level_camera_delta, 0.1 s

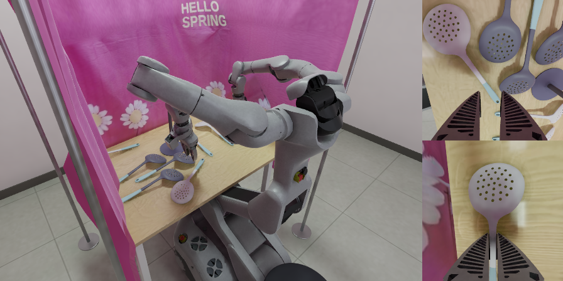R 185 870 1424, 12 98 14, -76 18 -62, 14. L -98 786 1013, 10 96 27, -69 -13 72, 43. Camera 897, 0 57 83, 100 0 0

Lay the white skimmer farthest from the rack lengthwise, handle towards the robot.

R499489499500500500486 L500500500500500500502
